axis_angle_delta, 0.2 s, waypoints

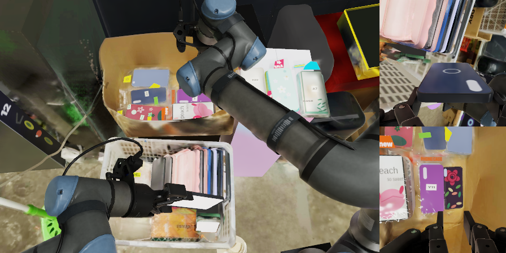R 699 -84 963, 23 7 -97, 96 -16 22, 27. L 243 58 1003, -4 -71 -70, 14 -70 70, 76. Camera 110 58 1762, 40 -7 -91, -17 -98 0

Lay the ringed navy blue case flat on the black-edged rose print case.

right position: 0.0 0.0 0.0; gripper: 2.6
left position: 1.5 0.7 4.1; rotation: -0.67 -0.35 0.66 10.0; gripper: 3.6
